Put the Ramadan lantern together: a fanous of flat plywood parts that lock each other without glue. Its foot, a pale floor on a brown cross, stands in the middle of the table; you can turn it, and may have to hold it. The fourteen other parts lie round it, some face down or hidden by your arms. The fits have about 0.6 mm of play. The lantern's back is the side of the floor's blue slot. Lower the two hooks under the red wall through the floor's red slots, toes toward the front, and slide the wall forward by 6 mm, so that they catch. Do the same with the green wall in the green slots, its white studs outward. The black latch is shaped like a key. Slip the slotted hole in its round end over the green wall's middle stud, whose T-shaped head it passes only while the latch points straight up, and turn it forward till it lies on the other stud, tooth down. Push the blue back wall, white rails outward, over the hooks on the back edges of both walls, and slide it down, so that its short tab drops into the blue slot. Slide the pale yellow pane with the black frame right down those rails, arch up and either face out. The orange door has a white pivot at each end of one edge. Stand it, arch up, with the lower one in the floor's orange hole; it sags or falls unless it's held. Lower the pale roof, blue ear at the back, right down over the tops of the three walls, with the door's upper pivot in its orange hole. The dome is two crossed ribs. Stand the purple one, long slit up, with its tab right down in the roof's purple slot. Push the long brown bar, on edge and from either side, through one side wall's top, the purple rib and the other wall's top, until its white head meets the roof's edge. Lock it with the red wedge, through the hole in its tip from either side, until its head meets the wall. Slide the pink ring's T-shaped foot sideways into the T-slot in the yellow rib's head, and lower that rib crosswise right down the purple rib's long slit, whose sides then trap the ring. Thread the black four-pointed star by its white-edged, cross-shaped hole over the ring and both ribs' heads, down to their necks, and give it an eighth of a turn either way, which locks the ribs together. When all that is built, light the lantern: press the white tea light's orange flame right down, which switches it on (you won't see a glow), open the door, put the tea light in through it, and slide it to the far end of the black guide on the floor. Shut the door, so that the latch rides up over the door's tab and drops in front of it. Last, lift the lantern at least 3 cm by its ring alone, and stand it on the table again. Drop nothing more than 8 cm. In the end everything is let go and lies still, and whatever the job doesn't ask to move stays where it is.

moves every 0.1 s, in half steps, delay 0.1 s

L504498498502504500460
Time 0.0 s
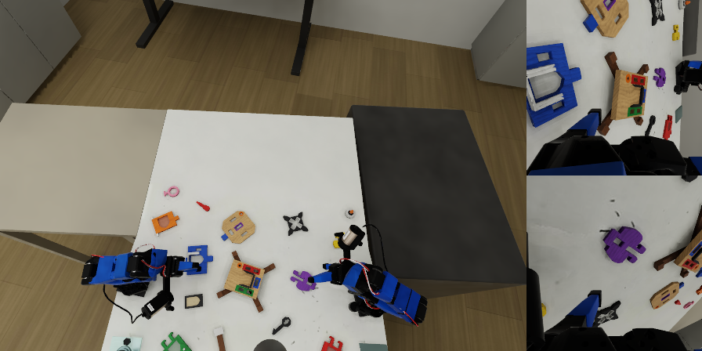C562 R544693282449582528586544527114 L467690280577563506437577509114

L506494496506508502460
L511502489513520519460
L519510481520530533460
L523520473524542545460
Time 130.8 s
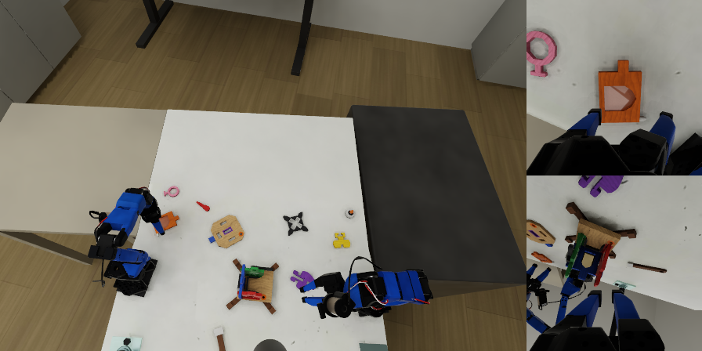C562 R529673261424565496476477594015 L429700317500600501455499590059

L500496502
L500496502
L502498504
L502498502
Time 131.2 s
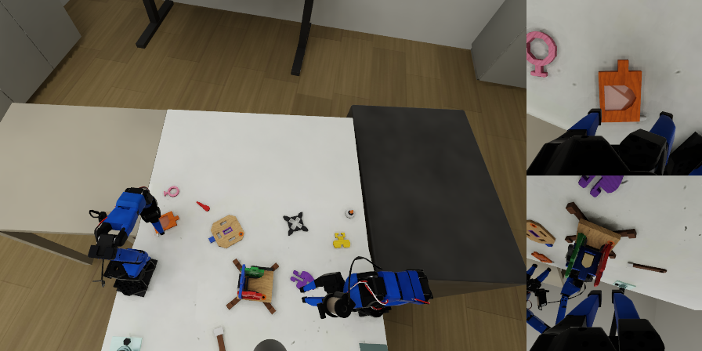C562 R529673261424565496476477594015 L429700317500600501456499590059

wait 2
L500506500
L498512498
L498522500
L498530502500496500500
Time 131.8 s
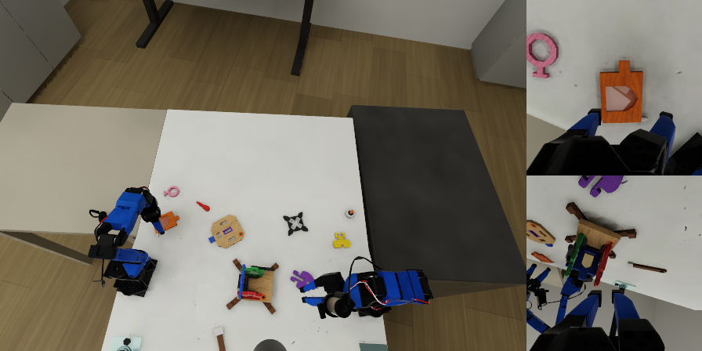C562 R529673261424565496476477594015 L429701317500600501457499590059

L498524500
L498516498
L500514498
L500516498
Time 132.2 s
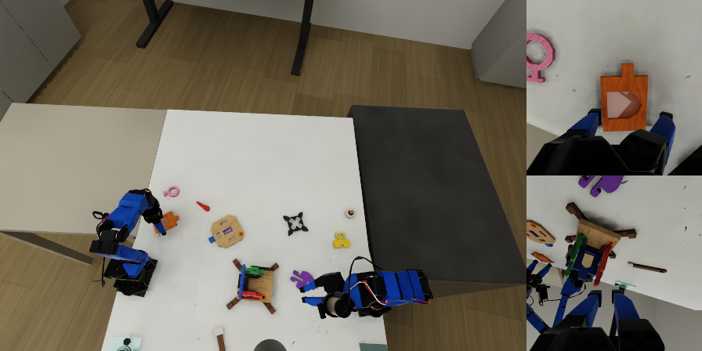C562 R529673261424565496476477594015 L428704318500600501457499590059

L500520498
L500520498
L504514494502500500490
L508506492504500500490
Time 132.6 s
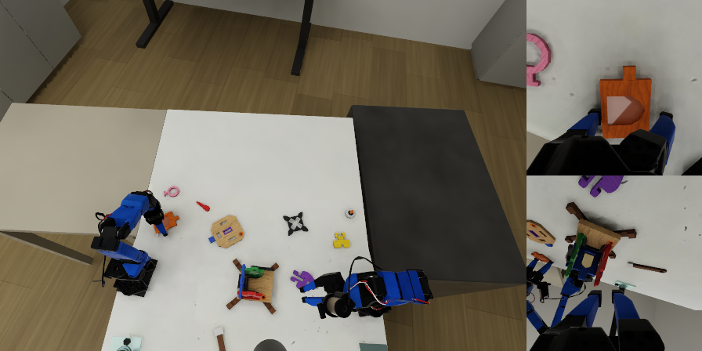C562 R529673261424565496476477594015 L428708318500600502457498590056

L508504494502500500460
L504504496500498500460
L504504496500500500460
L504504496500500500460
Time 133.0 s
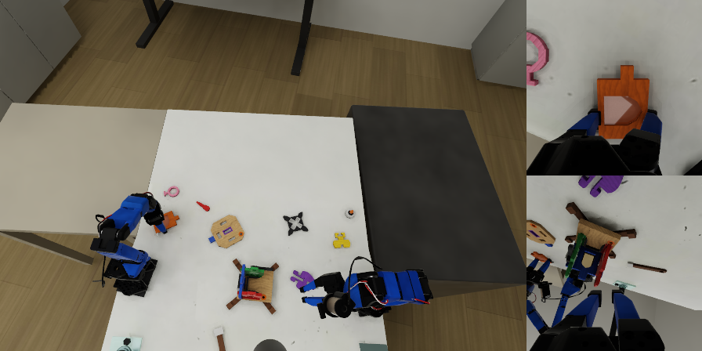C562 R529673261424565496476477594015 L429708318500600503456497590046

L504504496500500500460
L504504496
L504502498
L502502498
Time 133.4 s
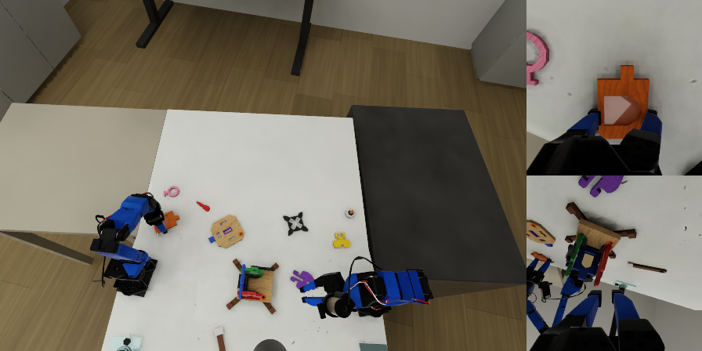C562 R529673261424565496476477594015 L429708318500600504456496590047

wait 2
L500494500
L500488504
L506470504502500500490
L508452504506498500490
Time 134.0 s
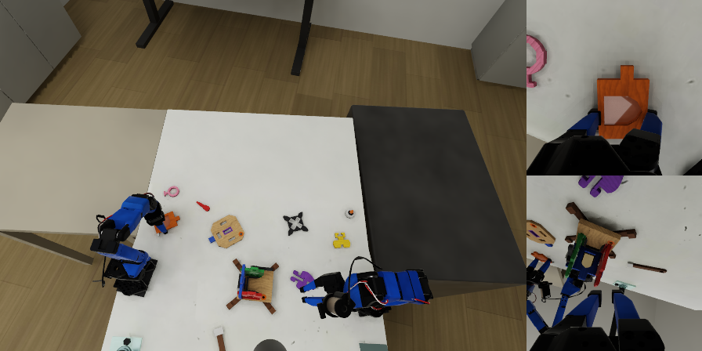C562 R529673261424565496476477594015 L429707317500600502456498590047

L534444508518496495490
L558446503524494491490
L575452488523494487490
L583456476521494481490
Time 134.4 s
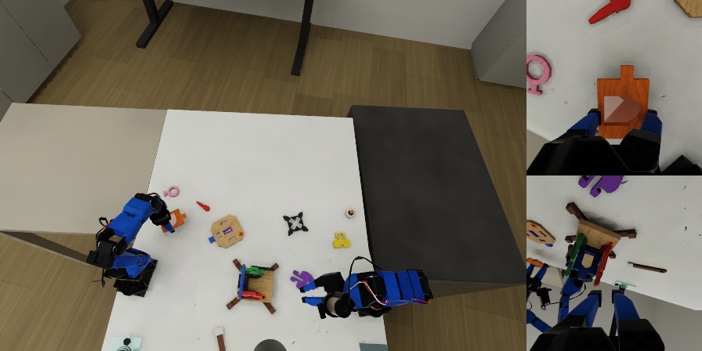C562 R529673261424565496476477594015 L439698316504599511452492588047

L582458462519496475490
L543474474509498483490
L508488494
L496494502
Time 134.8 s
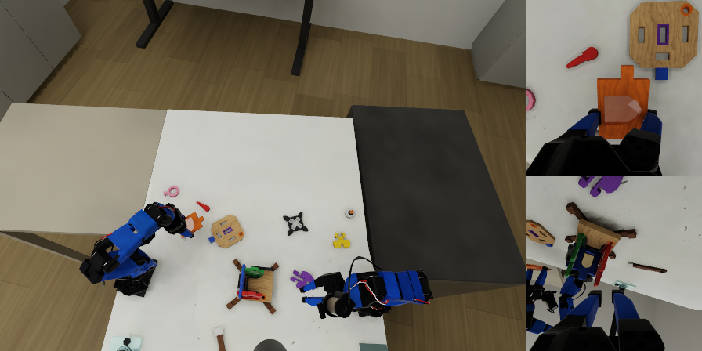C562 R529673261424565496476477594015 L452692310516596521449490586047

L498494502
L496494502
L496492502
L498494502
L500496502
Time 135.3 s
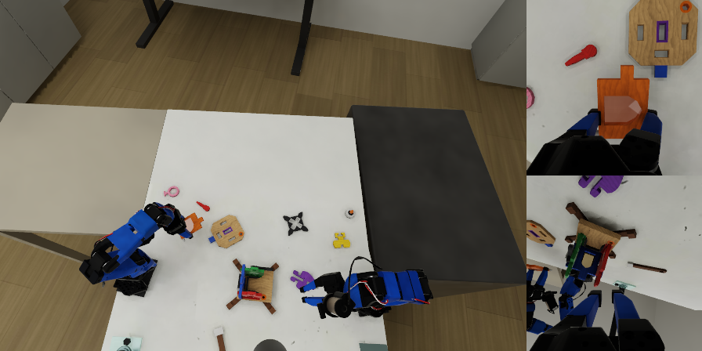C562 R529673261424565496476477594015 L451692310515597520449490586047

L500496502
hold
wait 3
L508498500502500498490
L514496499504500494490
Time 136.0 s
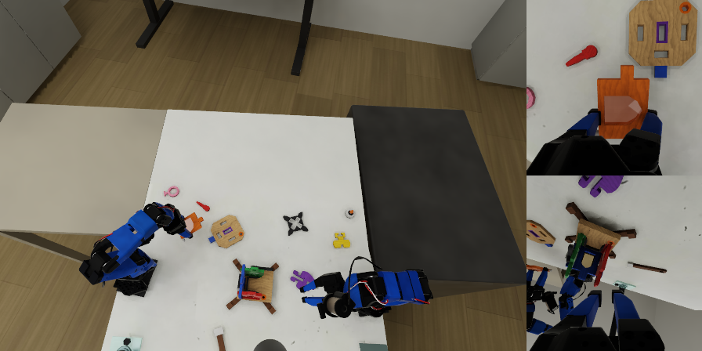C562 R529673261424565496476477594015 L451692310516596521449490585047

L539488488505496484490
L567482472507498474490
L582478454502500466490
L583478438496500462490
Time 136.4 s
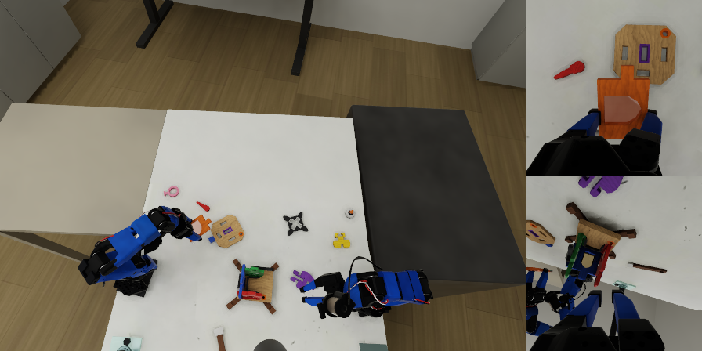C562 R529673261424565496476477594015 L460690306526594523444495583047

L578478424490504460490
L572478414484504461490
L561478401474506463490
L550478391468508466490
